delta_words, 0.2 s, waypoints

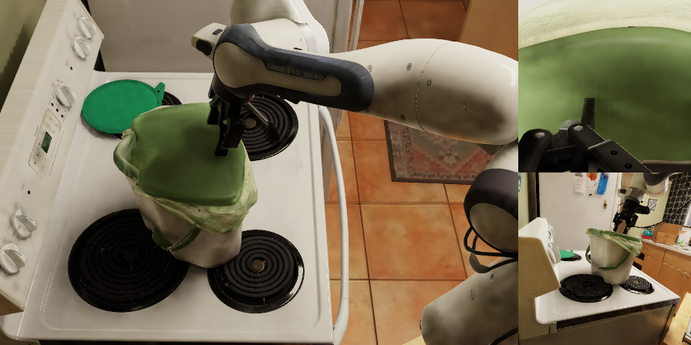R -79 819 792, -28 96 -5, 23 2 -97, 76. Camera 1054, 0 76 65, 100 0 0

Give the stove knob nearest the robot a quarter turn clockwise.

R left 45 up 38 near 30 tipnear 4 cw 8 close 9
